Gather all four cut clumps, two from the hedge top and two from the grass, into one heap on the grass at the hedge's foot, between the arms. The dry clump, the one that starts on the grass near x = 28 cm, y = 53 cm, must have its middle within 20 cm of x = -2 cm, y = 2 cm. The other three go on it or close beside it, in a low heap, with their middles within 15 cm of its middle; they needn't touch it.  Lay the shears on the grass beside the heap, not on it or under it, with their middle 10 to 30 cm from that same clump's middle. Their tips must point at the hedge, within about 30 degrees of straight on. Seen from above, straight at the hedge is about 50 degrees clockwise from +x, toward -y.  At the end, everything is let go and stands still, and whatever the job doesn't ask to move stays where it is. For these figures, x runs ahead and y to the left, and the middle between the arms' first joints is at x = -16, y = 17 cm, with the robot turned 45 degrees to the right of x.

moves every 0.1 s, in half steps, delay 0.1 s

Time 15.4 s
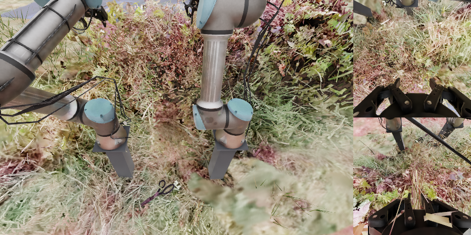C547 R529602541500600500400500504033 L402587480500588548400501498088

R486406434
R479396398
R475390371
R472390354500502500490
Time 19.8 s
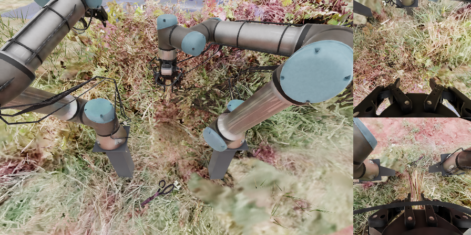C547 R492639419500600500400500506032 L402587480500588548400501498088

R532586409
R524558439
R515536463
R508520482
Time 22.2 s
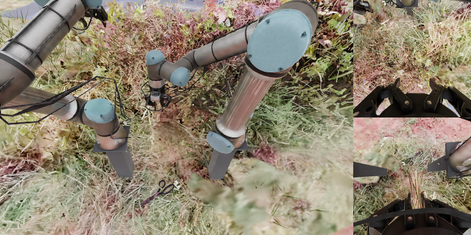C547 R476673420499600503400499506032 L402587480500588548400501498088

R406722565508500502490
R420740554508500502490
R438754541509500504490
R460698526506500503490
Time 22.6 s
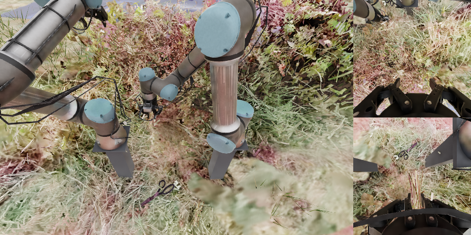C547 R464698429498600506400498506032 L402587480500588548400501498088

R474702515506500503490
R490706503506500503490
R506724494506500503490
R522734482508500502490
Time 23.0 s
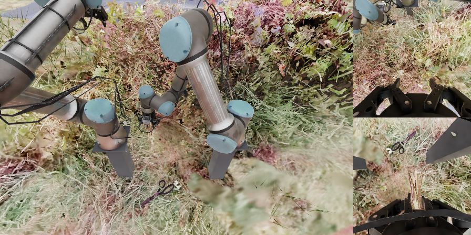C547 R460724431496600509400496506032 L402587480500588548400501498088

R539734472508500502490
R556724460508500502490
R568708453506500503490
R575686451506500503490
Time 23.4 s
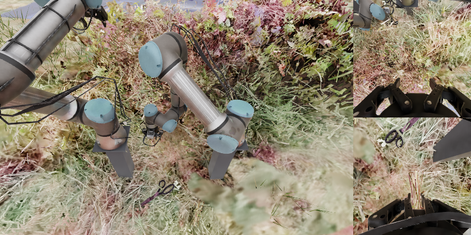C547 R464752428495599512400495506032 L402587480500588548400501498088

R579662449505500501490
R577638450
R571612456505500501490
R559588463
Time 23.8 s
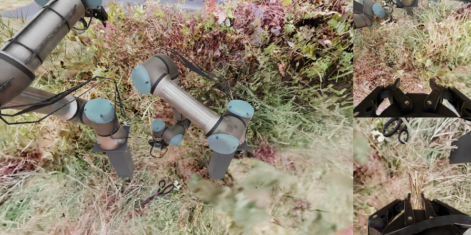C547 R473772422494599514400494505032 L402587480500588548400501498088

R545562474
R529540483
R517522490
R509512495
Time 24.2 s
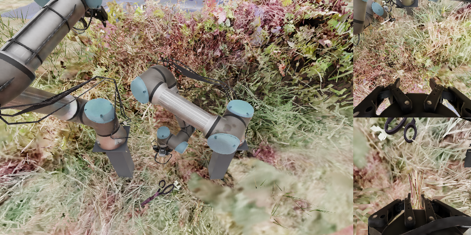C547 R478781419494599516400493505032 L402587480500588548400501498088

R503506498
R502504499
hold
hold
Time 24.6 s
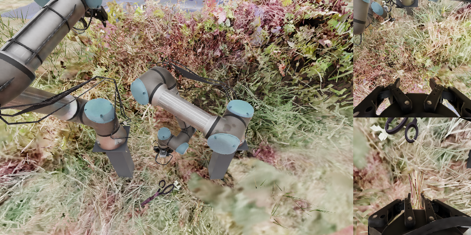C547 R479782418494599516400493505032 L402587480500588548400501498088

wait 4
R502508499
R502516496
R501526497
R501532497
R500536500
R499538503
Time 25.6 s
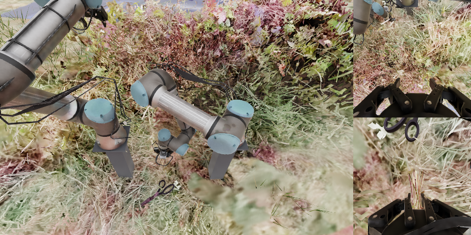C547 R479785418494599516400493505032 L402587480500588548400501498088

R499528503500500500518
R499520503500500500518
R499512503500500500518
R499508503500500500518
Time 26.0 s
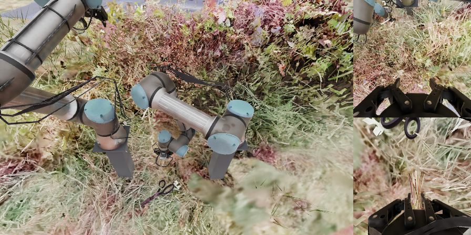C547 R479788418494599516400493505032 L402587480500588548400501498088

R501502502500500500518
R501500502
R500480500
R500462500
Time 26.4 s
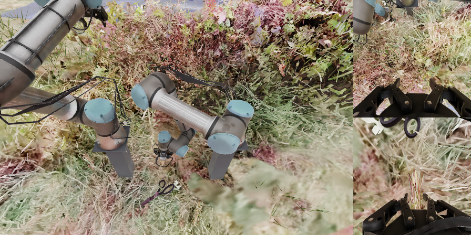C547 R479789418494598516400493505050 L402587480500588548400501498088

R509434483495500499512
R516414468488500495512
R530408441480500493528
R540410418473500490528
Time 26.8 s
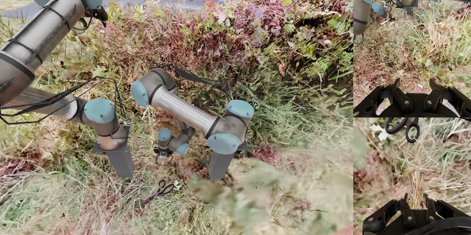C547 R480783417495599514400494506053 L402587480500588548400501498088

R541422416473500490531
R539434421476500491525
R528454442483500494518
R517470462488500495509
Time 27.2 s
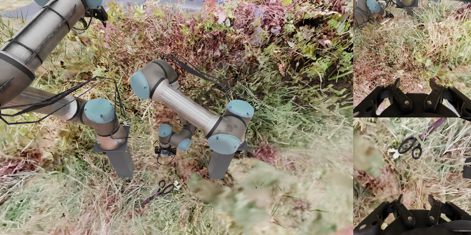C547 R485772406499600503400499506082 L402587480500588548400501498088

R510482478494500497505
R505490488
R501494495
R501496497
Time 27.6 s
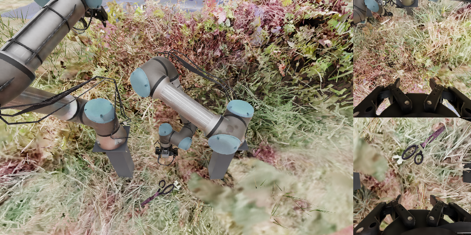C547 R487771404500600500400500506087 L402587480500588548400501498088

hold
hold
hold
hold
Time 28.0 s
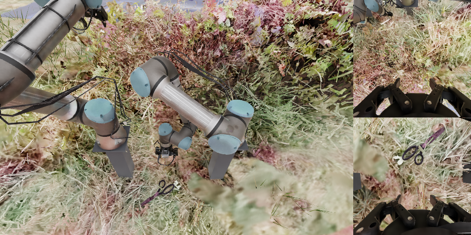C547 R487770403500600500400500506087 L402587480500588548400501498088

hold
R500502496
R500504484
R502508464502504499500
R506512439
R511518412503508498500
R516520389506508499500
R526524366509510499500
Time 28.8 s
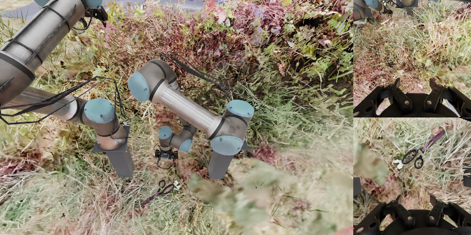C547 R487771397501600501400501508087 L402587480500588548400501498088

R537528350509510499500
R551530338512512500500
R567532330511514503500
R582532328512514505500
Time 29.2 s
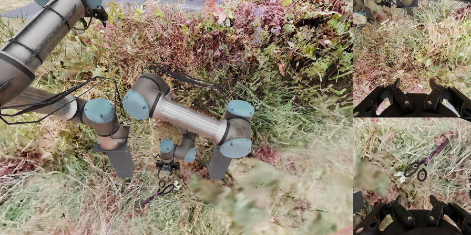C547 R491774379501600504401501512087 L402587480500588548400501498088

R599532330513514506500
R612532336512514509500
R625532345511514510500
R634530358510514513500
